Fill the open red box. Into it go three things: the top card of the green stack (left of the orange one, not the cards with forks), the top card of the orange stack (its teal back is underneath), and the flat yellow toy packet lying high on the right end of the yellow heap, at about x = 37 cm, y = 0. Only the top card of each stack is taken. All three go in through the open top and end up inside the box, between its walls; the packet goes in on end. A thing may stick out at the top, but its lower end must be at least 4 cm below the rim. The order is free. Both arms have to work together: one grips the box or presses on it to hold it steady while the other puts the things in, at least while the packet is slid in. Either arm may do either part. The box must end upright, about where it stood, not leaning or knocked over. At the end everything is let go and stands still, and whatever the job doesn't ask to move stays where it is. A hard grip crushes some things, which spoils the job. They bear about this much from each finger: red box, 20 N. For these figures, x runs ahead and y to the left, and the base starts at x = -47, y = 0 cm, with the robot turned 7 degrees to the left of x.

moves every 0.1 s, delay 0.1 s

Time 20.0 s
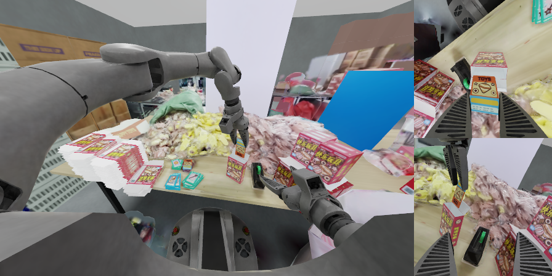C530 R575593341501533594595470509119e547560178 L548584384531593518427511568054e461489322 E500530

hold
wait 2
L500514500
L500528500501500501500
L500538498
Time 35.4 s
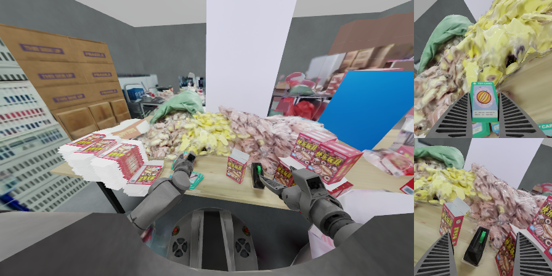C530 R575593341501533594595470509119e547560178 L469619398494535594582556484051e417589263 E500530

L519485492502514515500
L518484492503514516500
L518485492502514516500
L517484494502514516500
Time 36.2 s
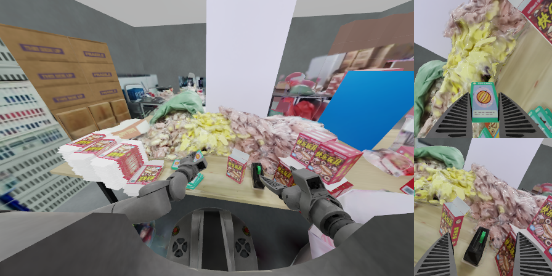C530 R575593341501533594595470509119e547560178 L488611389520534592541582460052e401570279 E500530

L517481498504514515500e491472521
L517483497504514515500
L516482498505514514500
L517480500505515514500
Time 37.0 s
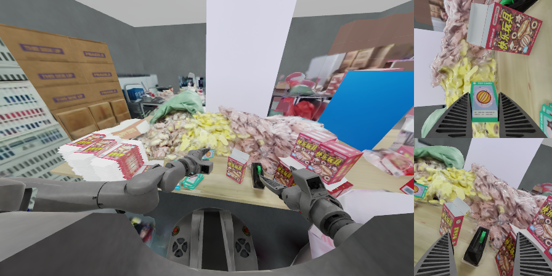C530 R575593341501533594595470509119e547560178 L503601384542540582488592462052e395548292 E500530

L517486499504515514500
L517487499504516514500
L517488499504516514500
L516489499504516514500
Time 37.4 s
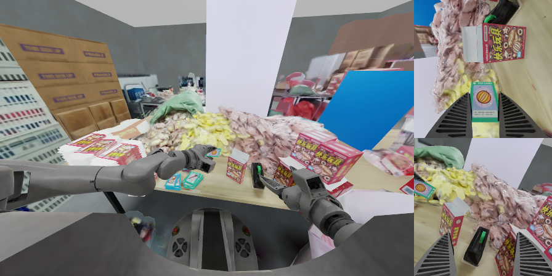C530 R575593341501533594595470509119e547560178 L511597383551545573463588471052e393538295 E500530

L516490499503516514500
L516491499503515514500
L516490500503515513500e504486509
L518491499503516513500e506487510
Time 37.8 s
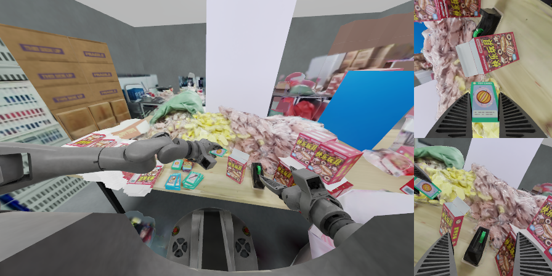C530 R575593341501533594595470509119e547560178 L518593382556553563442580484052e393530298 E500530

L517496497502517514500
L517494498502517514500
L516492501503516514500
L516492501503516514500
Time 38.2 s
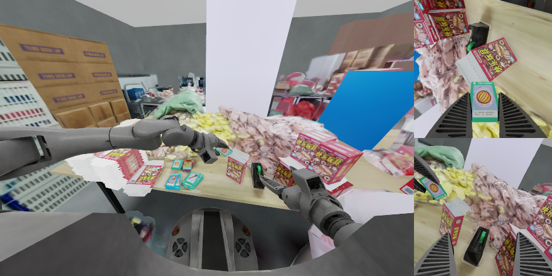C530 R575593341501533594595470509119e547560178 L524591381558562552427568501052e397523304 E500530

L517493500502516513500
L517493500502516513500
L516495500502517514500
L516495501502517514500
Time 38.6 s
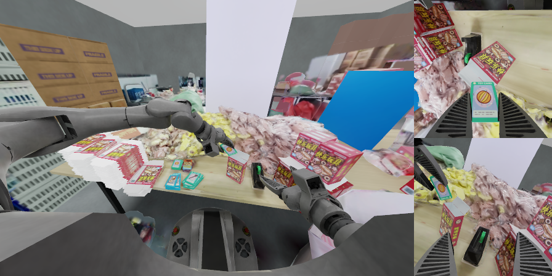C530 R575593341501533594595470509119e547560178 L531589381557572541418554520052e406516312 E500530

L516496501502516514500
L516496501501516514500
L515497501501516515500
L515497503501516515500e550480517
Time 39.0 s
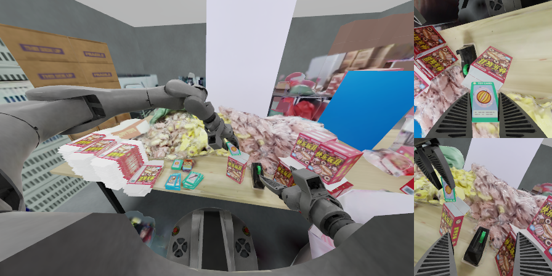C530 R575593341501533594595470509119e547560178 L537588382550581530416537539052e420507320 E500530

L515498502501516514500e552482514
L510500499501510509500
L508501500501509508500
L505502503501509509500
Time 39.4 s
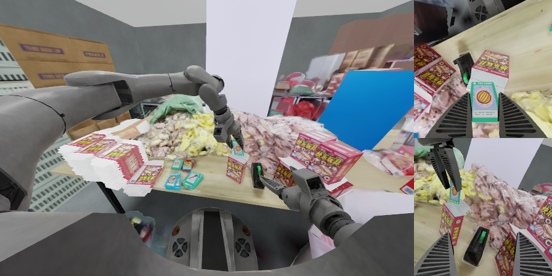C530 R575593341501533594595470509119e547560178 L543587382541588522419524553052e437500325 E500530

L506501502501509508500
L505501501501507506500
L503503502501505506500
L502504502501505506500
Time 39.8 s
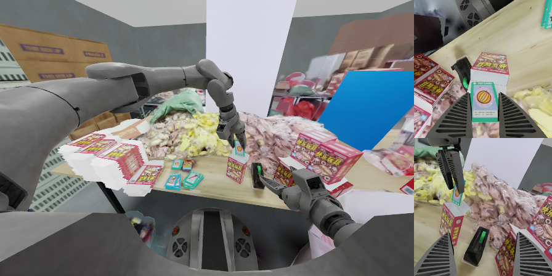C530 R575593341501533594595470509119e547560178 L546588382535592519423517562052e449496325 E500530

L502504501500506506500
L502505501500506506500
L500504501501504504500
L499502500e510490496
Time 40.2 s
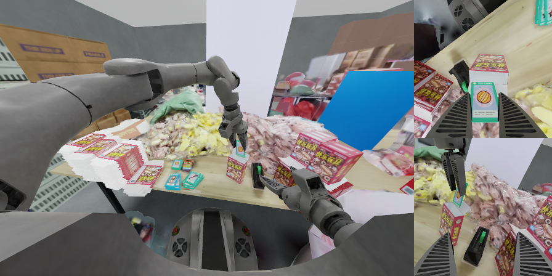C530 R575593341501533594595470509119e547560178 L547589383531594517427512567052e458495324 E500530

L497501501e505491496
L499495504
L499498502
hold
